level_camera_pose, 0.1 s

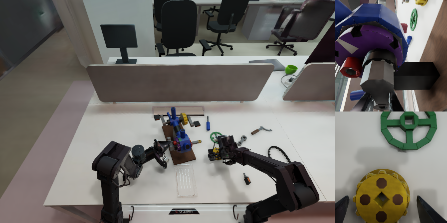R 296 863 454, -7 87 50, 99 0 13, 86. L 15 766 465, 84 5 53, -2 100 -5, 17. Camera 890, 0 74 67, 100 0 0
R574716364493587550599500513086 L504692366584505553498600495017

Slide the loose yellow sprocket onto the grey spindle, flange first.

R574717364493586550599501513087 L504691366585503552499600497000
